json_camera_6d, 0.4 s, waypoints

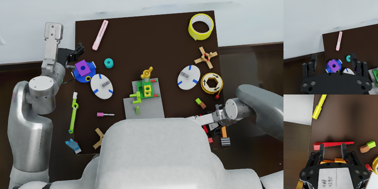R 225 116 1233, -26 32 91, -23 -94 26, 36. L -228 -149 1073, 6 -61 79, 100 9 -1, 70. Camera 1291, 0 -28 -96
{"right": {"position": [0.225, 0.116, 1.233], "rotation": [-0.938, 0.145, -0.314, -0.233, -0.936, 0.265], "gripper": 0.036}, "left": {"position": [-0.228, -0.149, 1.073], "rotation": [0.071, -0.789, -0.610, 0.996, 0.094, -0.005], "gripper": 0.070}}

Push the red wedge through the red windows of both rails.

{"right": {"position": [0.255, 0.146, 1.228], "rotation": [-0.960, 0.208, -0.187, -0.254, -0.928, 0.273], "gripper": 0.036}, "left": {"position": [-0.228, -0.149, 1.073], "rotation": [0.071, -0.789, -0.610, 0.996, 0.094, -0.005], "gripper": 0.070}}
